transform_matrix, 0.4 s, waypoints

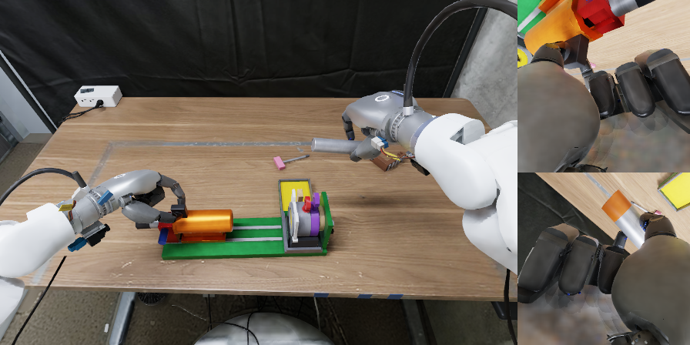R 489 -164 246, 30 -11 -95, -95 1 -30, 24, tips -55 -148 227, -54 -182 226, -27 -140 130, -8 -146 121, 9 -152 116. L 418 187 126, 1 -50 -87, 100 3 0, 13, tips -56 159 215, -56 181 215, -28 152 127, -8 158 118, 9 162 111. Camera 64 4 642, 67 3 -74, 2 -100 -2
right matrix: -0.042 -0.953 0.300 0.489 -0.994 0.010 -0.108 -0.164 0.100 -0.302 -0.948 0.246; gripper: 0.024; thumb: -0.055 -0.148 0.227; index: -0.054 -0.182 0.226; middle: -0.027 -0.140 0.130; ring: -0.008 -0.146 0.121; little: 0.009 -0.152 0.116
left matrix: -0.030 0.999 0.014 0.418 0.866 0.033 -0.498 0.187 -0.498 -0.003 -0.867 0.126; gripper: 0.013; thumb: -0.056 0.159 0.215; index: -0.056 0.181 0.215; middle: -0.028 0.152 0.127; ring: -0.008 0.158 0.118; little: 0.009 0.162 0.111

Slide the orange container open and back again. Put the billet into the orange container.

right matrix: -0.027 -0.942 0.334 0.463 -0.984 -0.034 -0.176 -0.053 0.177 -0.334 -0.926 0.221; gripper: 0.016
left matrix: -0.031 0.999 0.014 0.418 0.867 0.033 -0.497 0.187 -0.497 -0.003 -0.868 0.126; gripper: 0.003; thumb: -0.056 0.159 0.216; index: -0.056 0.182 0.216; ring: -0.009 0.158 0.118
